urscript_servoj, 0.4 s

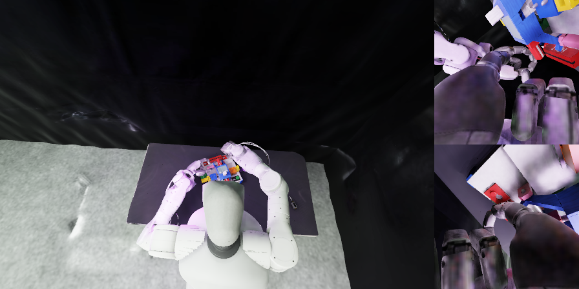R joints 94 -5 -36 43 -90 0 6, 613 -1 88, 13 3 -99, -87 -48 -13, 0, tips -32 -91 190, -30 -95 189, -18 -75 99, 1 -78 91, 19 -87 80. L joints 14 -30 74 104 -97 14 -21, 482 98 154, 25 -84 -49, 91 38 -19, 32, tips -45 75 198, -42 115 198, -17 75 101, 3 76 93, 21 82 84. Camera -86 36 1324, 53 2 -85, 8 -100 2
servoj([1.6338, -0.0815, -0.6238, 0.7562, -1.5679, -0.0024, 0.1100]) # right
rq_move(255) # right
set_thumb([-0.032, -0.091, 0.190]) # right
set_index([-0.030, -0.095, 0.189]) # right
set_middle([-0.018, -0.075, 0.099]) # right
set_ring([0.001, -0.078, 0.091]) # right
set_little([0.019, -0.087, 0.080]) # right
servoj([0.2403, -0.5175, 1.2868, 1.8198, -1.6984, 0.2458, -0.3733]) # left
rq_move(170) # left
set_thumb([-0.045, 0.075, 0.198]) # left
set_index([-0.042, 0.115, 0.198]) # left
set_middle([-0.017, 0.075, 0.101]) # left
set_ring([0.003, 0.076, 0.093]) # left
set_little([0.021, 0.082, 0.084]) # left

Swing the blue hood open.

servoj([0.1983, -0.5018, 1.2547, 1.9065, -1.7741, 0.1796, -0.4122]) # left
rq_move(162) # left
set_thumb([-0.045, 0.076, 0.197]) # left
